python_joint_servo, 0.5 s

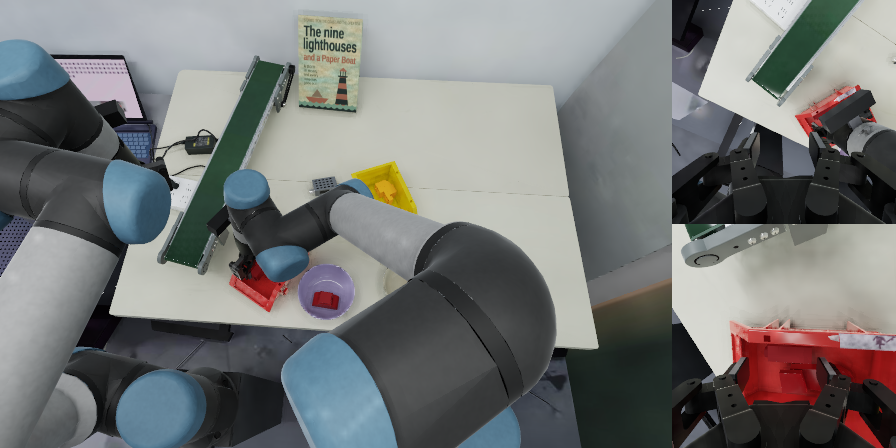R joints -145 -70 118 -134 -81 -25, 307 172 73, -13 9 -99, 85 -50 -16, 64. L joints -190 -116 117 -89 -94 -38, 311 313 340, -5 -5 -100, 46 -89 3, 48. Camera 31 -18 931, 41 1 -91, 5 -100 1
right.servo_j([-2.535, -1.229, 2.059, -2.346, -1.418, -0.437])
right.gripper.move(0.064)
left.servo_j([-3.323, -2.028, 2.041, -1.545, -1.632, -0.662])
left.gripper.move(0.048)

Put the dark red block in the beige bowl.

right.servo_j([-2.536, -1.191, 2.074, -2.396, -1.418, -0.437])
